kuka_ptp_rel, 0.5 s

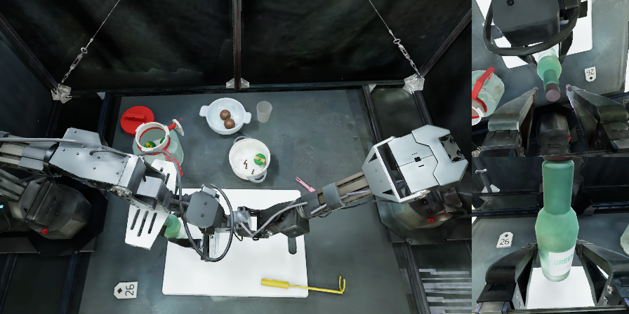R joints 9 31 13 22 -34 -16, -62 159 116, 3 98 -21, 100 -4 0, 46. L joints -13 -7 9 0 88 0, -63 160 226, 0 0 -100, -97 23 0, 36. Camera -223 11 811, 44 0 -90, -3 -100 -1

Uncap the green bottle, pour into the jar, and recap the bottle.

R: PTP_REL {A1 0.00, A2 0.00, A3 0.00, A4 0.08, A5 -0.01, A6 0.05}
R: GRIP(0.7)
L: PTP_REL {A1 -0.13, A2 0.05, A3 -0.13, A4 0.31, A5 -0.11, A6 -0.34}
L: GRIP(0.0)
